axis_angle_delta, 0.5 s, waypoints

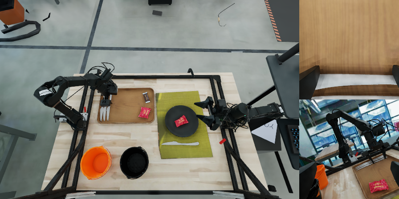R 15 -224 236, 16 98 15, 92 -10 -37, 80. L 202 288 17, 1 -19 -98, -100 1 -1, 79. Camera -254 5 919, 44 1 -90, -1 -100 -2

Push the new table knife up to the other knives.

right position: 0.0 0.0 0.0
left position: -0.1 0.2 0.6; rotation: 0.89 -0.34 0.30 0.2; gripper: 8.0
